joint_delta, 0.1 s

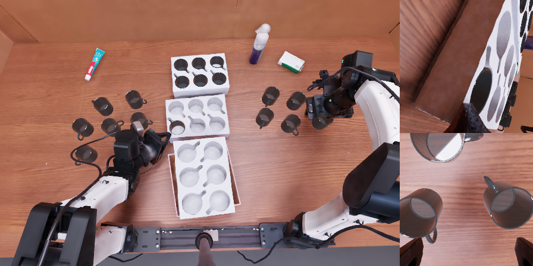R joints -16 106 84 -61 0 -18, 361 -358 116, 13 -5 -99, 2 -100 5, 73. L joints -8 84 18 29 26 -71, 314 131 67, 65 -54 -53, 40 -35 85, 0. Camera 64 30 795, 33 -1 -94, -2 -100 0

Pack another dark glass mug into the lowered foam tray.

R427578583487499383501 L500502501484497500500
